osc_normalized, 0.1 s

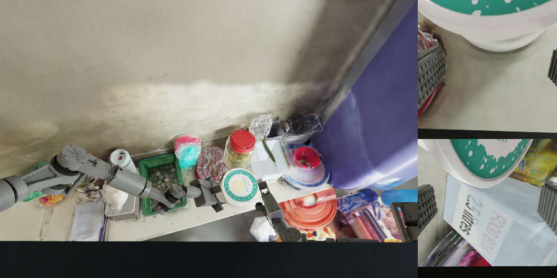R 387 -230 119, 83 5 -56, 51 34 79, 78. L 377 -51 73, 28 -47 -84, -93 -33 -13, 79. Base. Head 0 54. Camera 61 1 943, 58 0 -81, 0 -100 1

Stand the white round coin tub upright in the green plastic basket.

[0.016, 0.002, -0.015, 0.000, 0.000, 0.000, -0.99, 0.014, -0.013, -0.024, 0.000, 0.000, 0.000, -0.99, 0.000, 0.000, 0.000, 0.000, 0.000]
